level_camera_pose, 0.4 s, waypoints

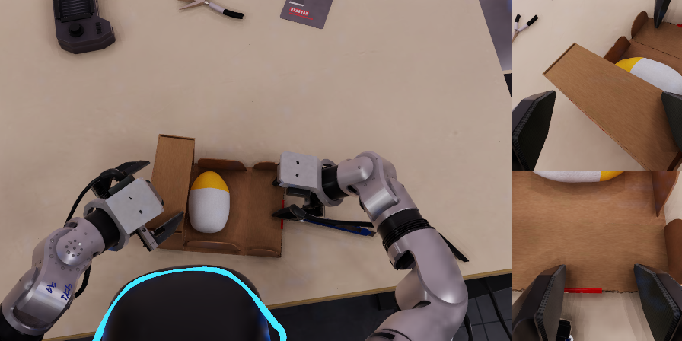R 44 803 293, -73 68 2, 4 1 100, 51. L -126 694 263, 53 53 66, 56 37 -74, 81. Camera 815, 1 92 39, 100 -1 0
R511701323427568502504501600051 L469674316553553566556537426081

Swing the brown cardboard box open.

R512697323430571501499497600056 L461676316553555565559532425082
